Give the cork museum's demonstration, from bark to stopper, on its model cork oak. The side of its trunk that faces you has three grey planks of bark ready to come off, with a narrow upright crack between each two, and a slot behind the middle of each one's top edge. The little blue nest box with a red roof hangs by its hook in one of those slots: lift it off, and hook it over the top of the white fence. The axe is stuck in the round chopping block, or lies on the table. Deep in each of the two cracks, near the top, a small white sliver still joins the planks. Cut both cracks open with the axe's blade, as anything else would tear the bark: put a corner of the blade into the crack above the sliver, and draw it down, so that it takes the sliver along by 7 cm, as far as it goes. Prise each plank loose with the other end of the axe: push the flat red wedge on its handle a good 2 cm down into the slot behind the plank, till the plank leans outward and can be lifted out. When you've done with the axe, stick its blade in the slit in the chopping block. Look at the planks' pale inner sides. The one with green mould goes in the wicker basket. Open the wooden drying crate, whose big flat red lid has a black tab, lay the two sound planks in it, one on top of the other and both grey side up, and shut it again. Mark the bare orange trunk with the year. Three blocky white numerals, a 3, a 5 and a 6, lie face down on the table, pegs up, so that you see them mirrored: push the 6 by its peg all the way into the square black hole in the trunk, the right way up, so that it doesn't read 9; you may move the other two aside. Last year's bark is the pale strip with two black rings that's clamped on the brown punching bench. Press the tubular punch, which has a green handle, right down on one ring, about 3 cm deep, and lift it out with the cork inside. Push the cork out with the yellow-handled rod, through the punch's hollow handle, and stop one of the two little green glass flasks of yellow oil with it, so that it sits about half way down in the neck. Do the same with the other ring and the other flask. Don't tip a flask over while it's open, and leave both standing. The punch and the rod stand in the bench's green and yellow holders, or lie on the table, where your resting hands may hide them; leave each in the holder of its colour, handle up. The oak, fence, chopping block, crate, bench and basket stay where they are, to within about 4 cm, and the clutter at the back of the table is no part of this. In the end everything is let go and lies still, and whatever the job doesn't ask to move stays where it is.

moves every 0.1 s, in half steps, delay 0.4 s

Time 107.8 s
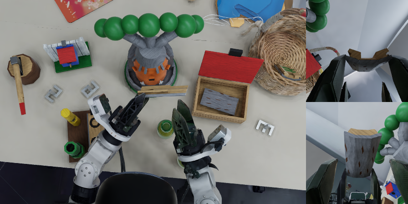C576 R512668293469459586520585548063e533703210 L497668300558450565481415452049e456708230

R495494516
R495496516498498500500
R495496516
R495496516
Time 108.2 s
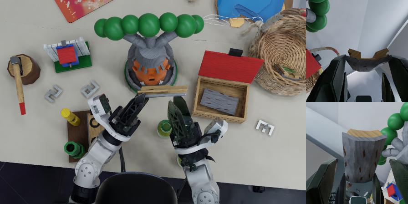C576 R510667296467459585520585549063e533704214 L497668300558450565481415452049e456708230

R497498512
R499500508
R500500504
R500498502498500500473
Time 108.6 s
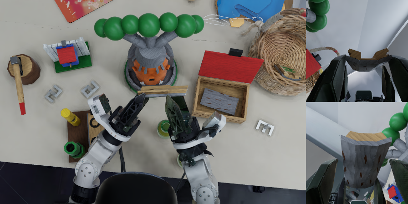C576 R509666298466459585520585549063e532705218 L497668300558450565481415452049e456708230

R500498502498500500473
R500496502500498502484
R500498502500498502488
R502500502500500502488
